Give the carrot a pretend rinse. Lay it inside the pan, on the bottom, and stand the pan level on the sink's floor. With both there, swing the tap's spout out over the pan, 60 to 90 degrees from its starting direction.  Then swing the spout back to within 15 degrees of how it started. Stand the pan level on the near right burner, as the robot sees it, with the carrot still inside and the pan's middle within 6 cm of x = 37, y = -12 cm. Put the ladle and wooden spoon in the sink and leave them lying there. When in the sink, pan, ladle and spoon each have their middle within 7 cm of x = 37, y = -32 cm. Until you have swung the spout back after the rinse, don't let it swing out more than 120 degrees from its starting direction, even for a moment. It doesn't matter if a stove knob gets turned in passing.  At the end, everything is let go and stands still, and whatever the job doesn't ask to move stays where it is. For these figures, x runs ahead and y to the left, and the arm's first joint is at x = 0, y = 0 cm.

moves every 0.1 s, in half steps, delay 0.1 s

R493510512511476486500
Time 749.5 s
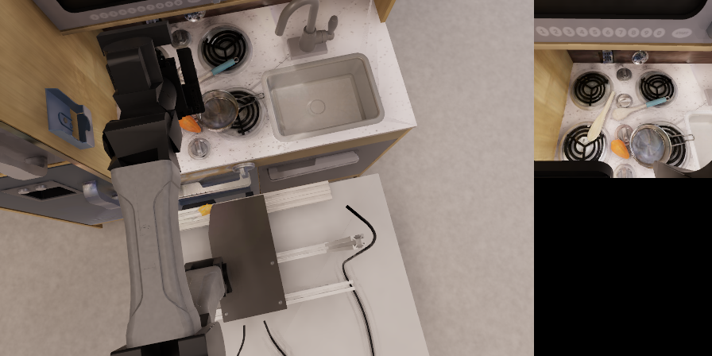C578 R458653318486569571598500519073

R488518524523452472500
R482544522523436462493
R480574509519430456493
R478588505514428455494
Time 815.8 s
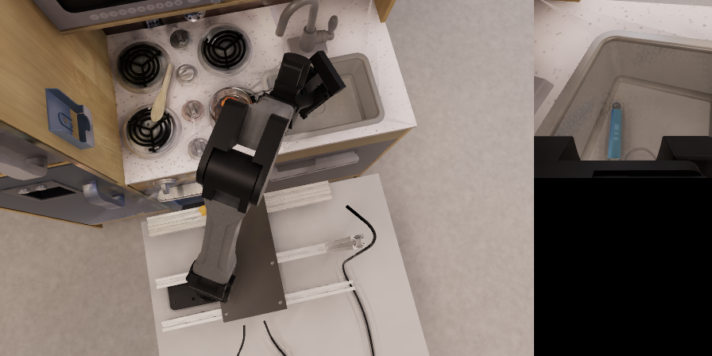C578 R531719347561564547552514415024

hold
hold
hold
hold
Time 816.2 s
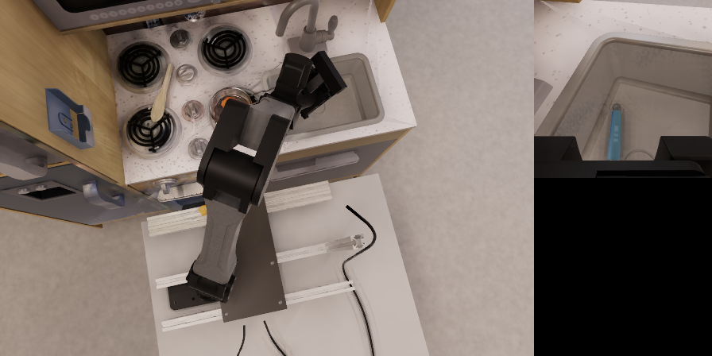C578 R532719347561564548552514416022

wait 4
R500464503
R502426507
R504386511
R509344520
R501310530509498495500
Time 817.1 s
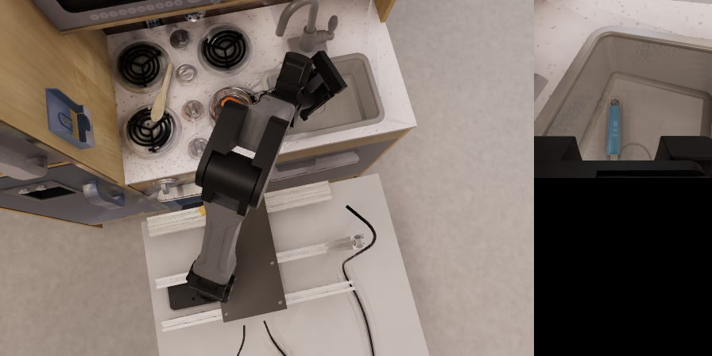C578 R531717345559567545552511415022

R489306522509494495500
R438350490500484497500
R396394466493474499500
R353430451487462500507
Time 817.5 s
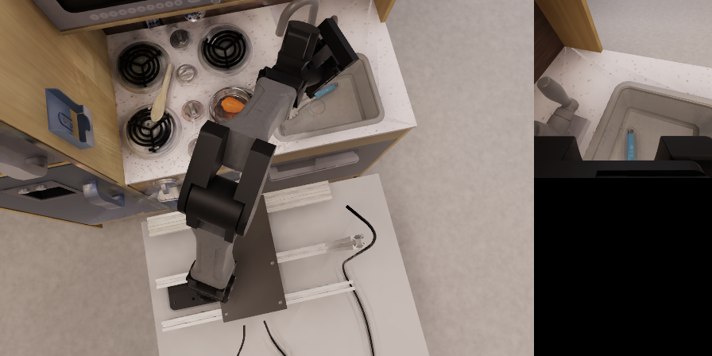C578 R531692349561562550554515417022

R335456442484458500507
R338468441484456497509
R346466445487458497500
R349468450490458497507
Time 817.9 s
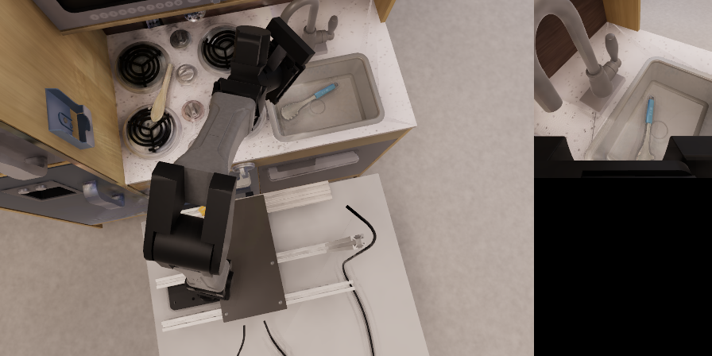C578 R506687342549565558571509430031

R350472456493460496500
R349484463491460495507
R349494466491462495505
R354504473491464495508
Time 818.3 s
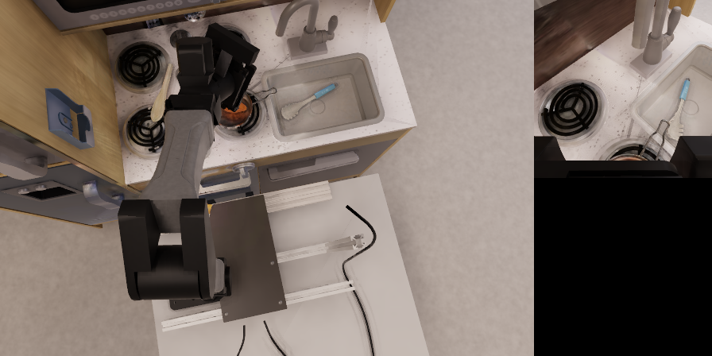C578 R481685338534567566586507449038

R361508476492466494505
R369516485492470494508
R373528491491472492505
R395528499492478494506
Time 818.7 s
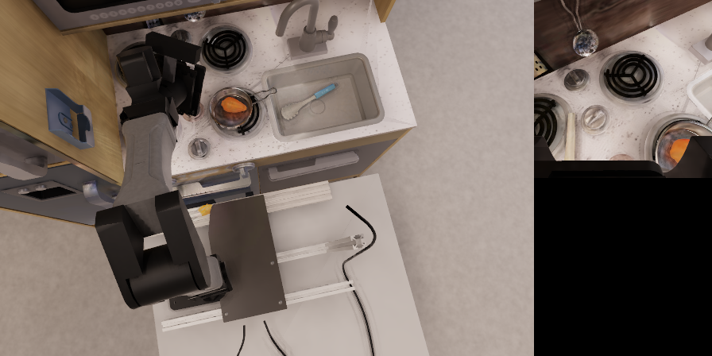C578 R456689335519569569595503470046

R413510508498482496500
R450482516504494498500
R475470521508500499500
R490468518508504499500
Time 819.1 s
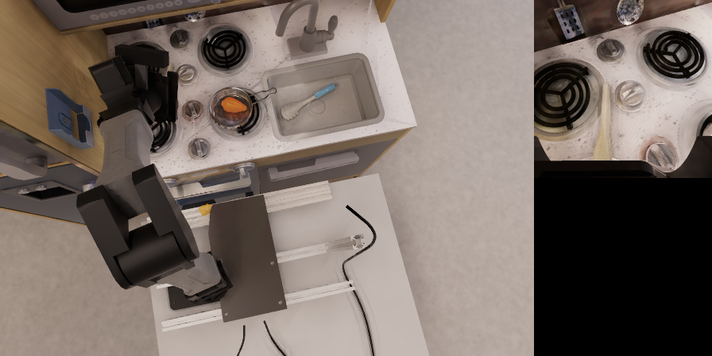C578 R444696334513573567598499481049

R494472513506504499500
R493474512507504501500
R493474512506504499500
R495478509506504499500
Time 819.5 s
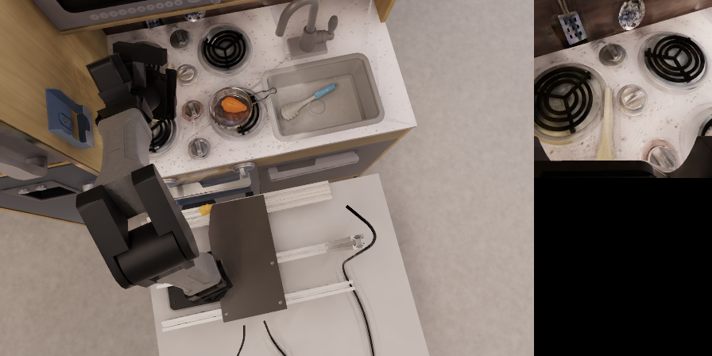C578 R444694335513572568598500481049

R495484503
R500496497
R502500494
R501498496
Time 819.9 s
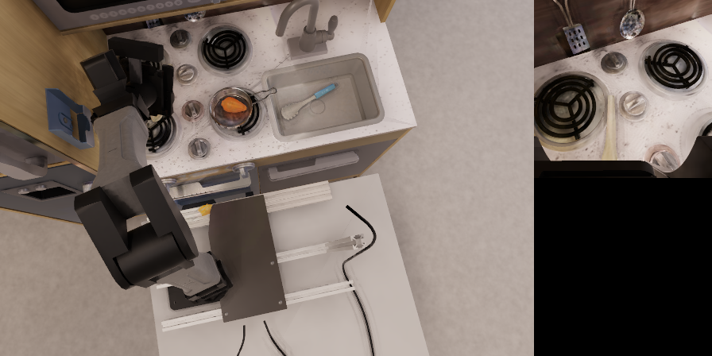C578 R443692336515571569598500480049

hold
hold
hold
R499496502
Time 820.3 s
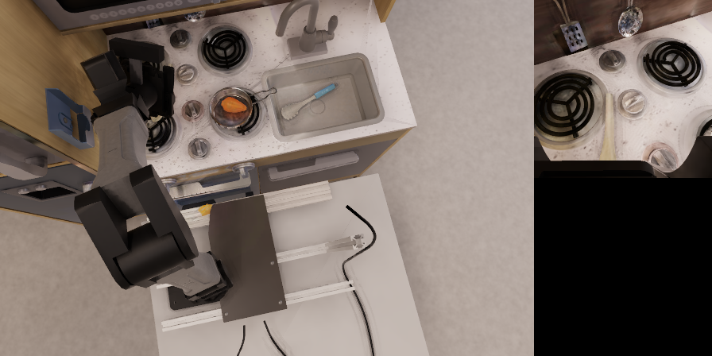C578 R443692336515571569598499479049

R499496502
R499496502
R499496502
hold
R488506524506498502500
R476516548509496505500
R475532549507496504500
R479548545506496502500
R487550525
R490544515502496501500
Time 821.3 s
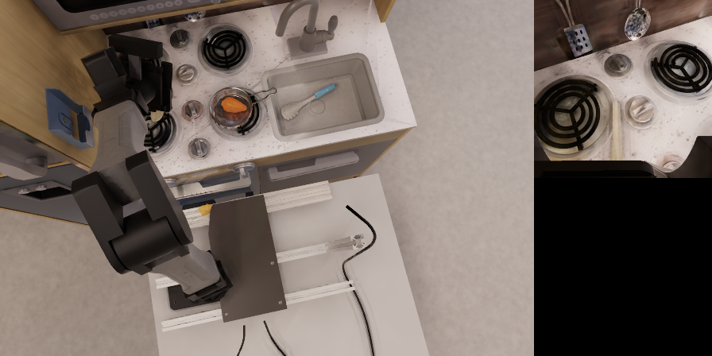C578 R441696340515570570598500479049

R494540508500496500500
R498544499496496499500
R501544493494496498500
R501540493494496498500
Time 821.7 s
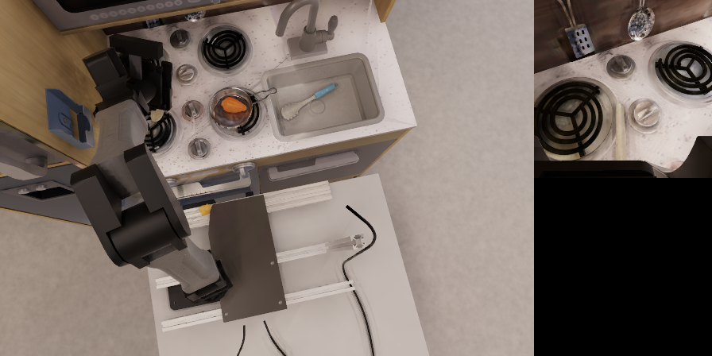C578 R440697342514569571598501479049

R501538493494496498500
R502538491494496498500
R502538491494496498500
R501538493494496498500
R502534491494496498500
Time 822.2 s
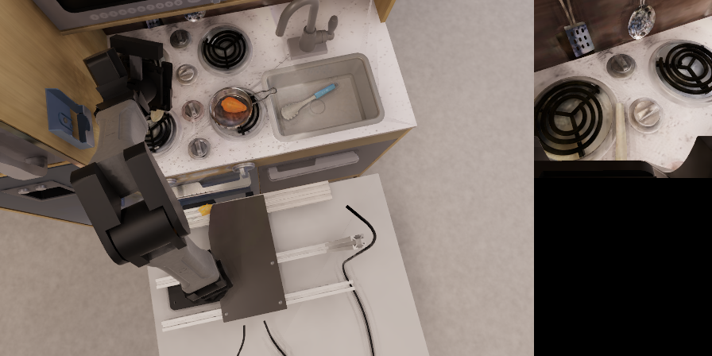C578 R440699342514569571598501479049

R501522493496496499500
R500506497
R497498503
R497496503
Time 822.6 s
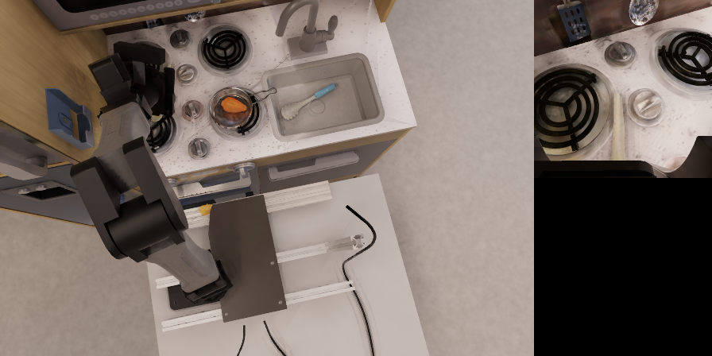C578 R441703341514571569598500481049

hold
hold
hold
R503498500498500499460
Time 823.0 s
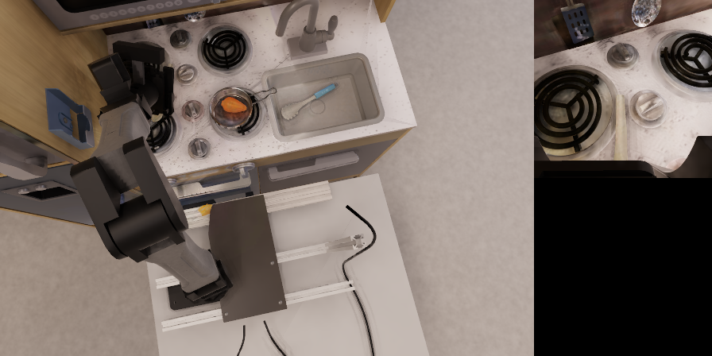C578 R440702341513570570598500481049

R503498500498500499460
R504474495498500499463
R505450494498500499482
R512428479500502500482
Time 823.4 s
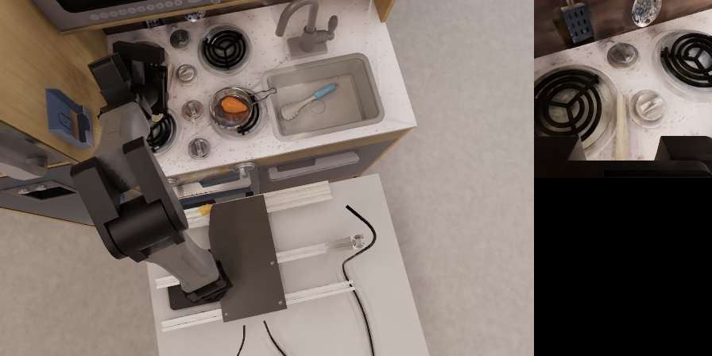C578 R440702341513571569598500482019

R517408467500502500482
R517404467
R518418466
R516452472
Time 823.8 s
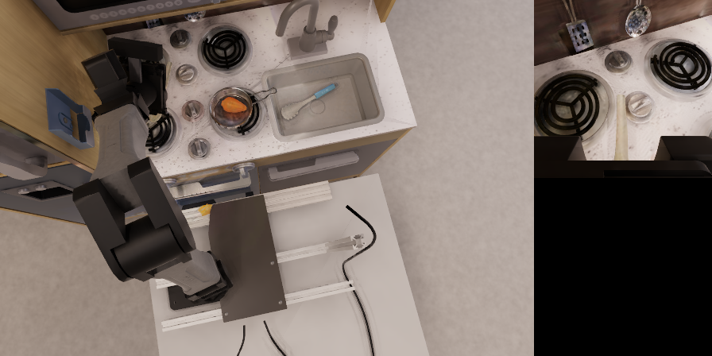C578 R442693337513570570598500482019

R513478475
R509492479
R510492482
R509490486
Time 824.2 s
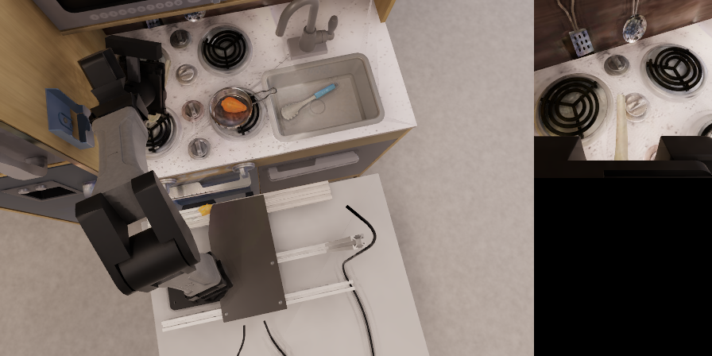C578 R443690336513570570598500482019

R509488486
R506488489
R505488494
R503492497
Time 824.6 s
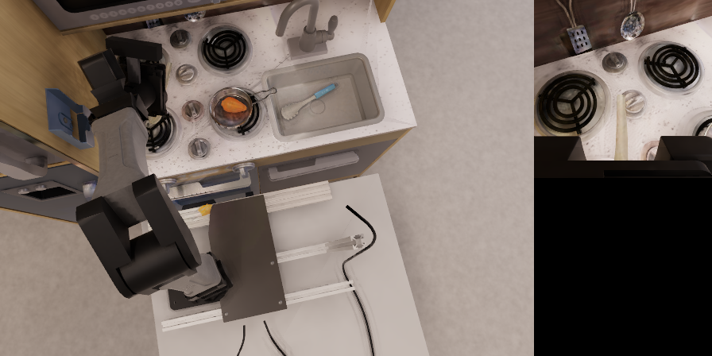C578 R443689334513571569598500482019

hold
hold
hold
hold
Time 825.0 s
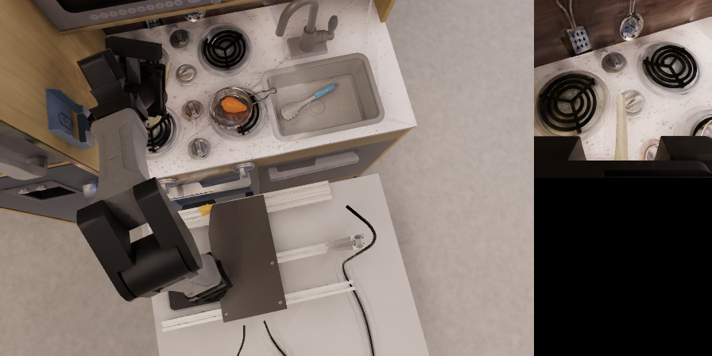C578 R443688334513571569598499482019

hold
R530498501502508501490
R560496500502516501490
R602490499502526501490
R628484502502534501490
R641482499500536503490
